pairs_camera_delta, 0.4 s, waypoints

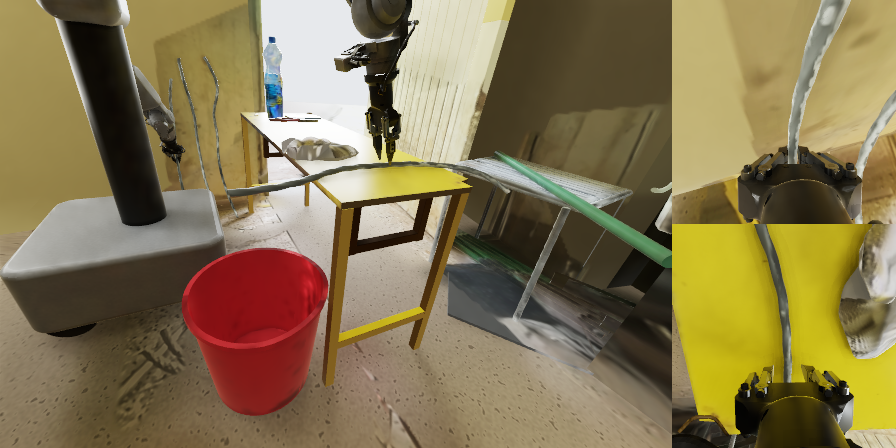R 119 -163 683, 15 80 59, -45 -47 76, 41. L -840 -327 1483, -23 46 86, 94 -12 32, 13. Camera 199, 7 -88 -47

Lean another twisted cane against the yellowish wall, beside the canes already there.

R: position x=+5 y=+14 z=+11 rotation rx=+0.2 ry=+0.2 rz=+0.1 grip=+1 | L: rotation rx=+0.0 ry=+0.1 rz=+0.0 grip=-13
